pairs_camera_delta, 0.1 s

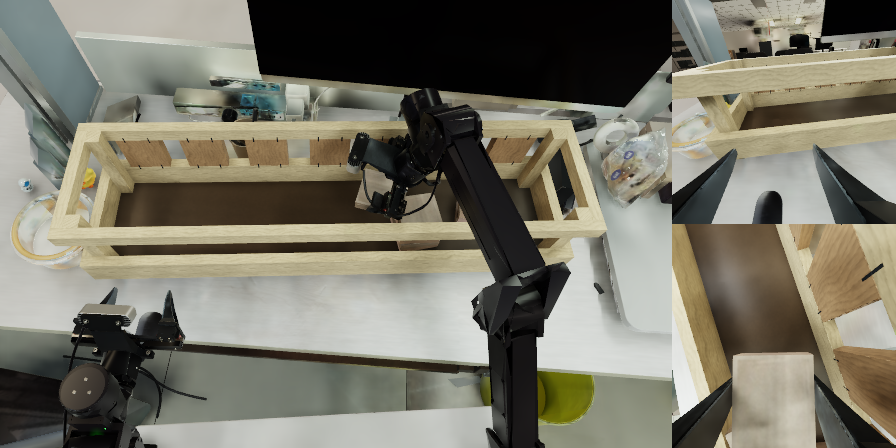R 77 -63 873, -44 31 84, 27 -85 45, 77. L -321 121 777, 4 -81 58, 100 5 1, 87. Camera 892, 3 -46 -89

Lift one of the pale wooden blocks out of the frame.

R: position x=-27 y=+0 z=+5 rotation rx=+0.3 ry=-0.9 rz=-0.4 grip=-41 | L: position x=+0 y=+0 z=+0
